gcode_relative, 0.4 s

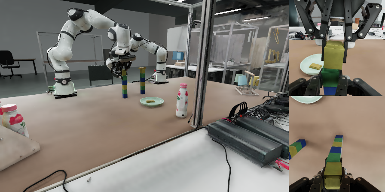R 331 -117 215, -31 11 -94, -1 -99 -11, 32. L 325 -111 172, 96 0 -29, 0 -100 0, 32. Camera 1441 -610 386, -81 51 -29, 53 85 0

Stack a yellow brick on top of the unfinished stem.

T1 G91 G1 X-0.1 Y9.0 Z1.1 A0.0 B0.2 C0.0 S0.2
T2 G91 G1 X0.4 Y-0.6 Z0.2 A0.0 B0.0 C0.0 S0.1
